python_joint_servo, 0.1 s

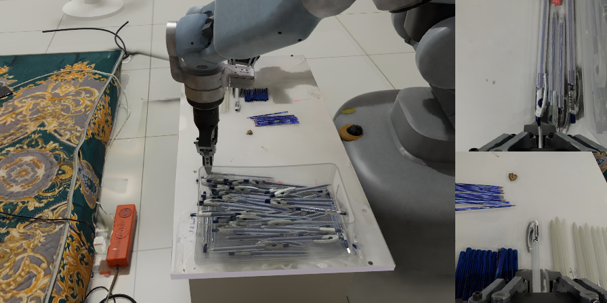R joints -44 62 4 74 -16 8 -64, 436 -85 11, 9 70 -71, 98 5 17, 18. L joints -9 -50 72 -74 43 -40 46, 478 240 13, 0 0 -100, -1 100 0, 4. Camera 384 906 609, 6 -77 -63, -100 -7 -1
right.servo_j([-0.768, 1.088, 0.076, 1.286, -0.279, 0.146, -1.114])
right.gripper.move(0.018)
left.servo_j([-0.162, -0.873, 1.263, -1.296, 0.757, -0.703, 0.810])
left.gripper.move(0.004)

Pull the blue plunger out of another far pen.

right.servo_j([-0.774, 1.072, 0.088, 1.324, -0.266, 0.124, -1.134])
right.gripper.move(0.019)
left.servo_j([-0.167, -0.864, 1.261, -1.309, 0.744, -0.699, 0.825])
left.gripper.move(0.000)
